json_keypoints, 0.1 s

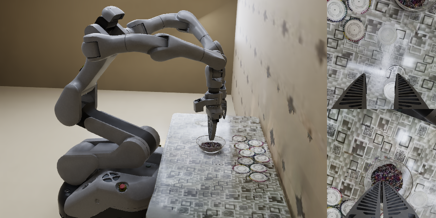R 520 18 80, 0 0 -100, -54 84 0, 2. L 480 313 77, 0 0 -100, -88 -47 0, 79. Base. Camera 865 -1613 834, -32 88 -34, 94 35 0
{"right": {"points": [519.7, 18.4, 199.9, 526.1, 9.1, 80.0, 514.3, 27.6, 79.9]}, "left": {"points": [480.0, 312.8, 197.4, 436.3, 290.1, 77.2, 524.2, 336.4, 77.6]}, "base": [0.0, 0.0, 0.000]}

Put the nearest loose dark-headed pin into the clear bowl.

{"right": {"points": [520.0, 20.8, 199.8, 525.9, 12.3, 79.8, 515.1, 29.2, 79.7]}, "left": {"points": [480.1, 312.7, 197.4, 436.0, 290.0, 77.2, 524.5, 336.6, 77.6]}}
